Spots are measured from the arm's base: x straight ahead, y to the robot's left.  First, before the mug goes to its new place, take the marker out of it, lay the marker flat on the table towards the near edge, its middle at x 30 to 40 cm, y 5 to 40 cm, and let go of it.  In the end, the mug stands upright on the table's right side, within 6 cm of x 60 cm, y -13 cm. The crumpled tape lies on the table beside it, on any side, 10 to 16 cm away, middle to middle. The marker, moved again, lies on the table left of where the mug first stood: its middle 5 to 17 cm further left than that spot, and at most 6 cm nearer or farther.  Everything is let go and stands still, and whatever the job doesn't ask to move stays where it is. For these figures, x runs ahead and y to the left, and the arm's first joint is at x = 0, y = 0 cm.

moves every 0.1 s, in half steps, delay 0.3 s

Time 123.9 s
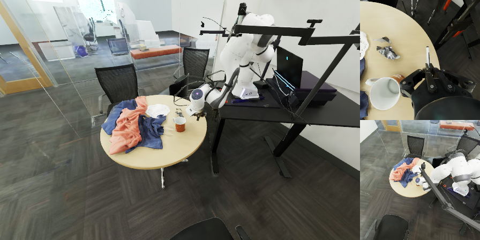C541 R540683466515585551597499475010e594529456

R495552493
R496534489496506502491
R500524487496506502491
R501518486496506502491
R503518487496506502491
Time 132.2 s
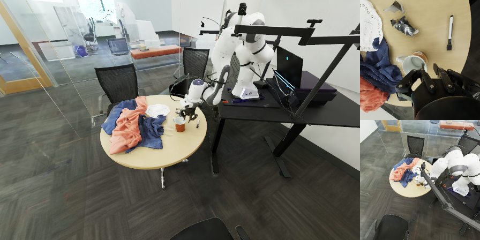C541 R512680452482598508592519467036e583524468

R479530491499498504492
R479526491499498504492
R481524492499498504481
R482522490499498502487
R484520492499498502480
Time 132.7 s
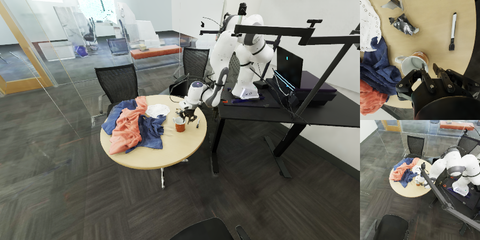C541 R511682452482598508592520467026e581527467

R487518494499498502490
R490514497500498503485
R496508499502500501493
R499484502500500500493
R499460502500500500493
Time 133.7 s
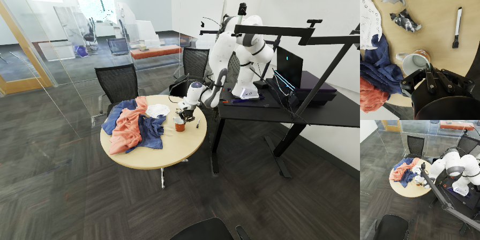C541 R507680450479598506592521467007e581525469

R524428559504498495493
R525452542504498495493
R524466528
R521472515
R520472511
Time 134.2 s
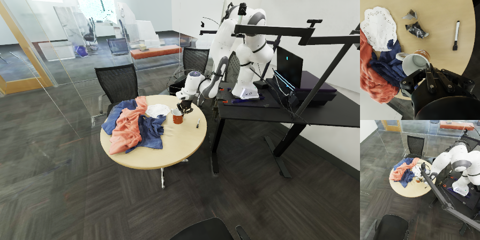C541 R504666458479598507592522467007e585516474

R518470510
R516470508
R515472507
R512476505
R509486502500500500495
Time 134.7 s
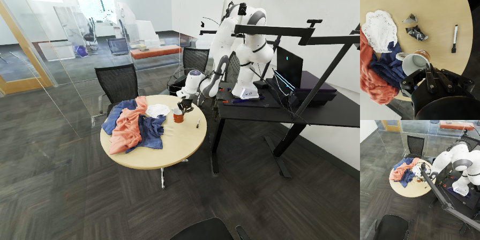C541 R506666460480598507592521468007e586514476

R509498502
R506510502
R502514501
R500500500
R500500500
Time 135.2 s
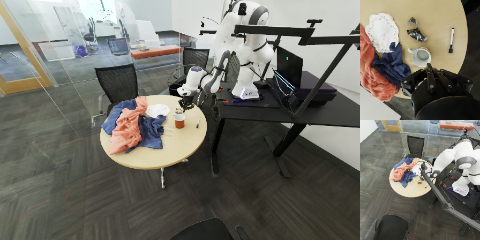C541 R508661460481598507593521468000e588511478

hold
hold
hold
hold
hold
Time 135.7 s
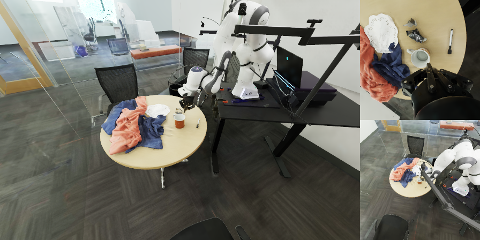C541 R509661461481598507593521469000e589511477

R498520490497518500518
R497540482497536500518
R496560476498548499533
R492578472500556500524
R482586478502542501515
R476590485502526501507
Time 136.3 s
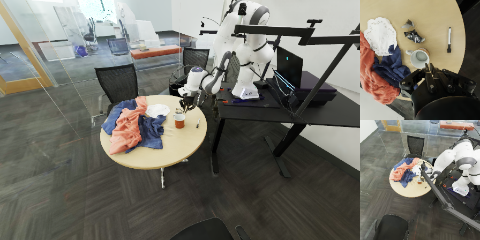C541 R510664460482598509586520454025e588513475

R471588494502512501500
R469584500500508500500
R470574499
R473568496
R475556492496504502500
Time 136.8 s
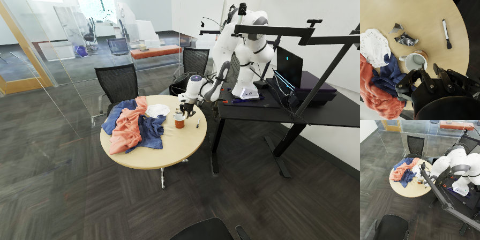C541 R510675459484598513580521444036e586521468

R478546489495502503500
R482540488495502503500
R485536487496502502500
R486530489494504501492
R486526489494504501492
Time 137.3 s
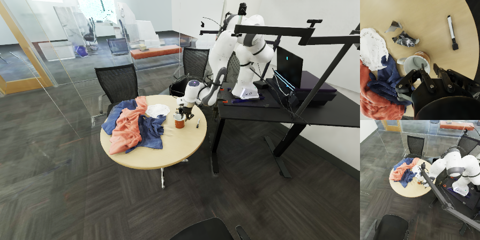C541 R508681460484598514580521443036e582527467

R488522490494504501481
R488520490494504501487
R489520491494502501480
R491518492496502502490
R493512496499500502485
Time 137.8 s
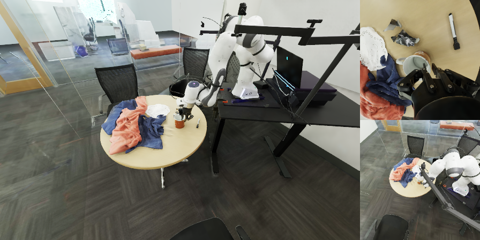C541 R507683459484598514579521443016e581528466

R496506499500498500492
R497506500500498500493
R497504500500498500493
R497494500
R497484500
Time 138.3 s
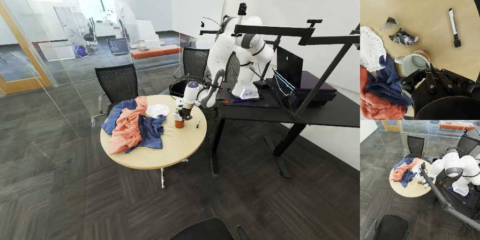C541 R506684459484598512578520441007e580529467

R498476499
R498468499
R498468499
R498468499
R500470500
R502470501
R502470501
R502470501
R503472503
R506476505
R511484506
R513494506
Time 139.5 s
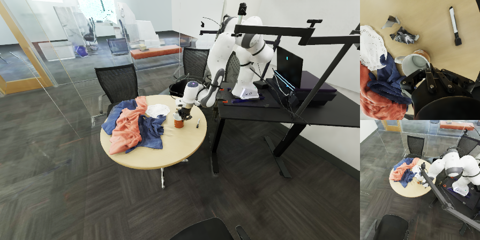C541 R504681458483598512578521441007e581528467

R511500506
R506504502
R500504503
R496502499
R494502501
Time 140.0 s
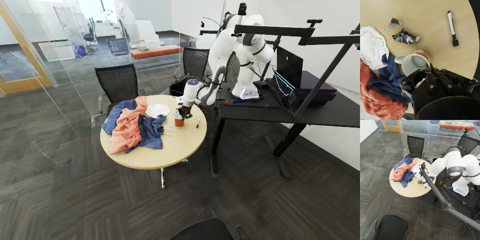C541 R506679459484598512579520442007e582526468

R494502498
R494502498
R494502498
R494502498
R494502498
R494502498
R494502498
R496502499
R496502499
R497504500
hold
R499478502
R499450502
R499420507
R503396513
R509402552500508497493
R513418588499516494493
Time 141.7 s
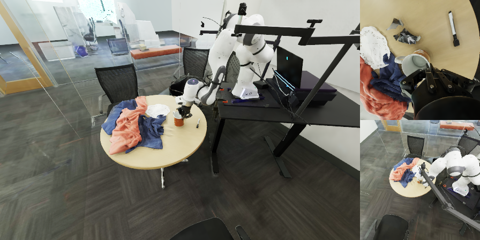C541 R504676459482598512578522442007e583524469

R511448628499522494493
R508472651501524493493
R503486660499524494493
R498492659499526494493
R495490654498526496493
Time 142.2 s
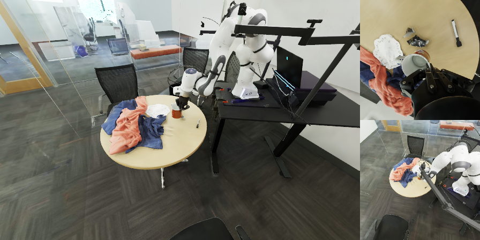C541 R499664477483597515571522434007e584516477

R492490649497526497493
R490488644496524499493
R488490643496524499493
R485490641494526501493
R481490640494526501493
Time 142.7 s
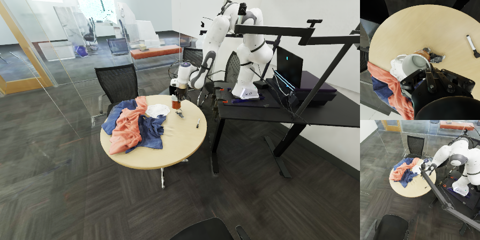C541 R496664508488597518560522423007e577515489

R476496636494528501493
R472504635494530501493
R474542616494524498493
R474580601494520498493
R481606557495512496493
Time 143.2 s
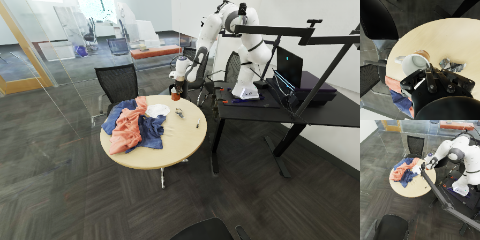C541 R492662538489597520545523414007e571517501

R485618524497506497493
R486604499
R483584486
R485556487
R484538492
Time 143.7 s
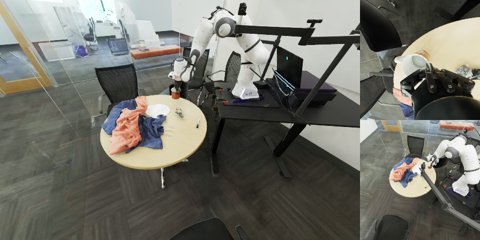C541 R492675550493598520540521411007e564524508

R485524496497504503493
R490520497496504505493
R493516496496504505493
R494514495497504503493
R494512495496504502529
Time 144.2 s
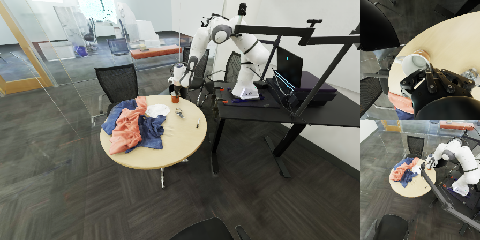C541 R490683549493598520541521411007e560531508

R495510493497504503529
R495510493496504502528
R499512494497504500519
R502514494497502500510
R501512496
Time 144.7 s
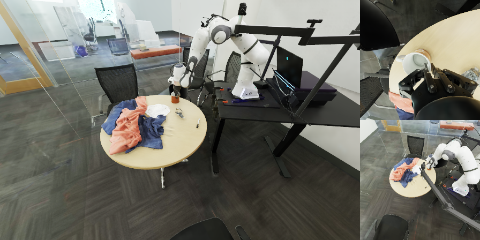C541 R489683549492598520540521411026e560532509

R503510497
R500506500
hold
hold
hold
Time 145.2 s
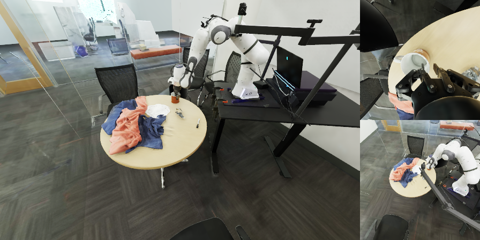C541 R490685548492598519539520410036e559532509

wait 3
R504472495
R506444489
R512406473497520500506
R520372460493540499506
R535388426488562498511
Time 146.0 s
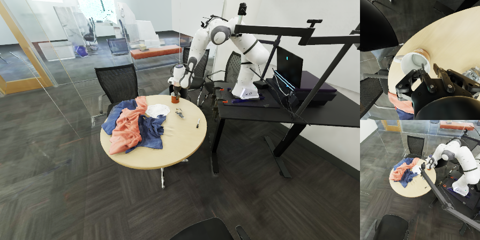C541 R488683548491598519539521410037e561530507

R544414396484574497506
R551454371484580497511
R555484361484582497506
R553502360485582496512
R551506363485582496507
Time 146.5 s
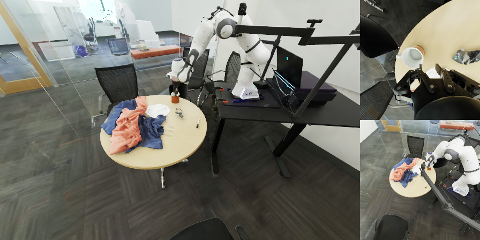C541 R488669536494599514509514401049e566523501

R547504368487584494512
R543506369488584495506
R538514384488584495511
R534522396487582497506
R531546422491560495507
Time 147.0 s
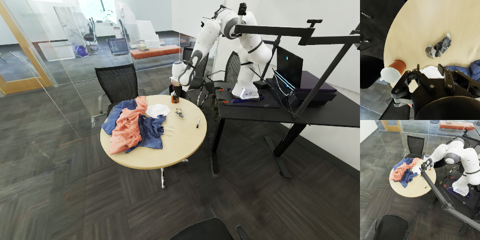C541 R493671508498600505462504408069e571522490

R525564441497540495500
R515566469501522496500
R504562485503514497500
R498542496503510500500
R497524500501510498500
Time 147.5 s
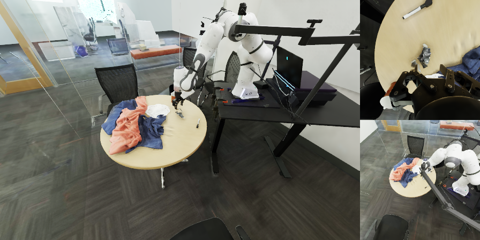C541 R498679492500600499434499424075e571525483

R497510500500508500500
R496502499500508500500
R498500499500508500500
R500500497501506498500
hold
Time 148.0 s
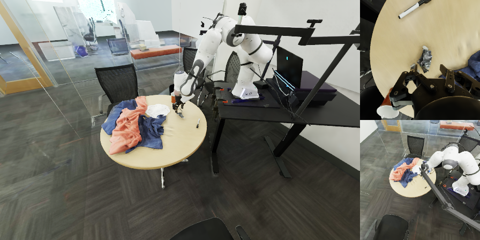C541 R498683492500600499434499425075e569529482

hold
hold
hold
hold
hold
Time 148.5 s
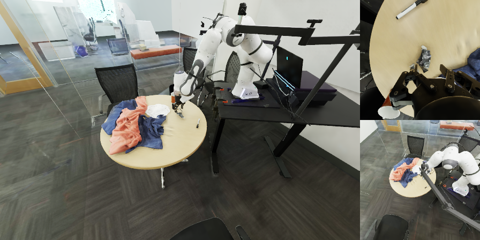C541 R497683491499600499431499428075e569529482

hold
hold
hold
hold
R500498503
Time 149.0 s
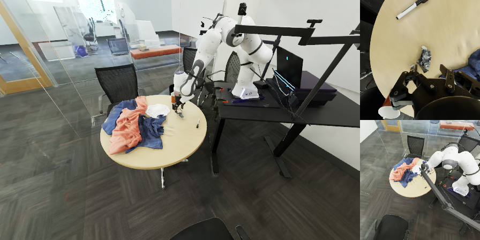C541 R497683491500600500431500427075e569529482

R500498503
hold
hold
hold
hold
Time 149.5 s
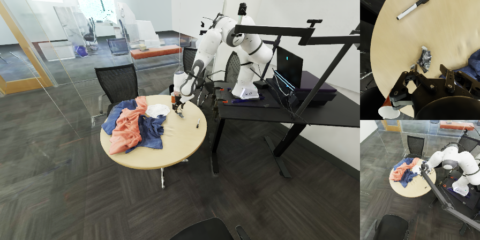C541 R498683491500600500432500427075e569530481

R503522500
R503544500
R503560500
R500572497
R493566496
R488558498496504505500
R484542497495504506500
R485530496495504506500
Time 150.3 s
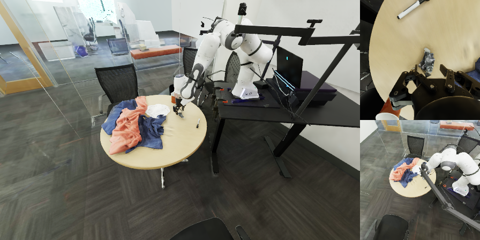C541 R500692492503600502432503426075e567535481

R485522496495502506500
R487518494495502506500
R488512493495502506492
R489508494495502506492
R491504495495502506460
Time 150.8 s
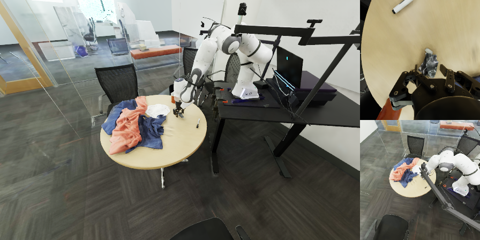C541 R499697492503600502432503427075e564540481

R491502495495502506460
R491502495495502506460
R494500498496500505460
R496498499497498503460
R497496500499498502464
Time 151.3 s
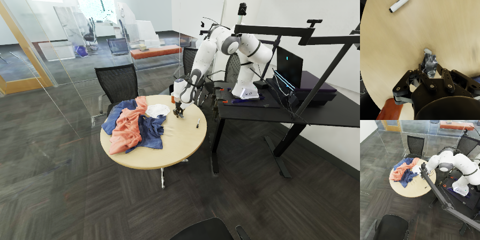C541 R499698491502600501431501428045e564540481

R498496499500498500473
R501494498500498500476
R502474504500498500476
R504452508500498500476
R504442524
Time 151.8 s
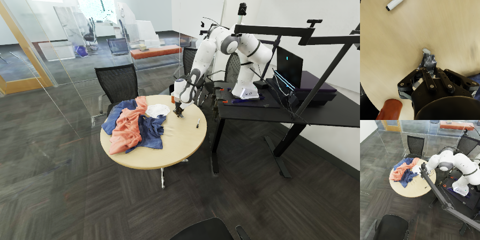C541 R498698491500600499431500428024e564540483

R509434539
R519442546
R526452544
R527464530
R529474516499500494490
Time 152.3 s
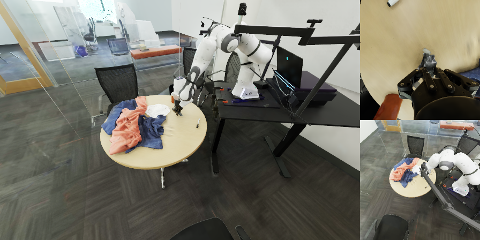C541 R495692496498600500431498428024e564537484

R527478504499498494490
R526482500499498494490
R524482499
R524482499
R520482498
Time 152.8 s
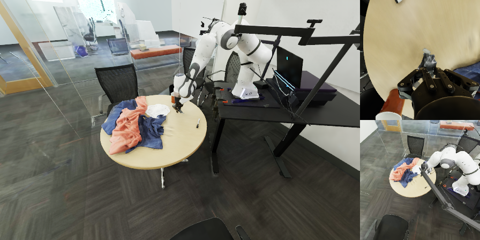C541 R496690499498600500431498428024e564534486

R515484497
R508490499
R504496501
R502502504
R499504504
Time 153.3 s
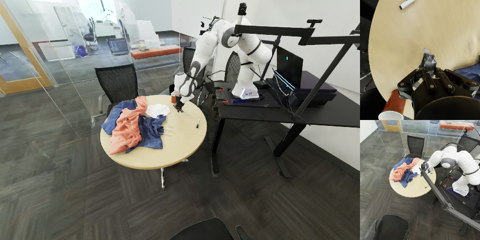C541 R499688498500600498431499427024e565532486

R496506505
R495506503
R496506502
R496506499
R496506499
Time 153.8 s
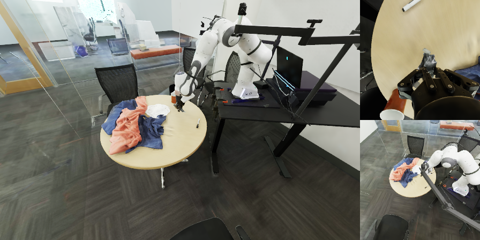C541 R499687499500600499432499427024e566531486

R496506499
R496506499
R496506499
R496506499
R494504501
R494504501
R494502501
R497502500
R497500500
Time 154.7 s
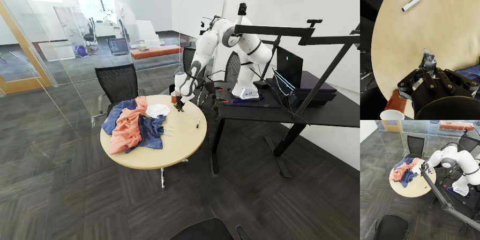C541 R499688499500600499431500427024e566532486

hold
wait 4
R502498525500480500490
R503498549500460500490
R506498575500438500490
R508496592499426502490
